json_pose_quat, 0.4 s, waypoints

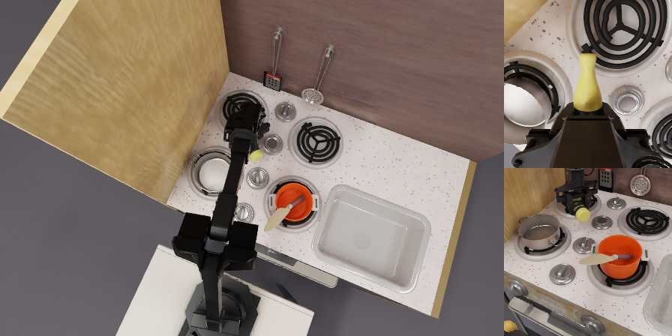R 361 94 61, -7 1 -100, 82 -57 -6, 31. Camera 144 -15 772, 23 11 -97, 40 -91 -1
{"arm": {"position": [0.361, 0.094, 0.061], "rotation": [0.021, -0.887, -0.461, 0.026], "gripper": 0.031}}

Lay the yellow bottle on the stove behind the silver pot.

{"arm": {"position": [0.360, 0.123, 0.051], "rotation": [0.037, -0.803, -0.594, 0.038], "gripper": 0.018}}
